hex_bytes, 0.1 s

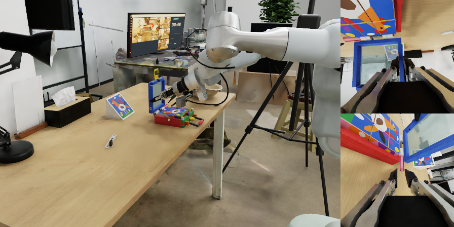R 4 436 1385, -74 52 -42, -65 -70 29, 23. L -76 376 1235, -80 49 35, -40 0 -92, 11. Camera 484, 0 33 94, 100 0 0

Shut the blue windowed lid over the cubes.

88683C7E27DC7A28CEC2B800800800800800800FFF
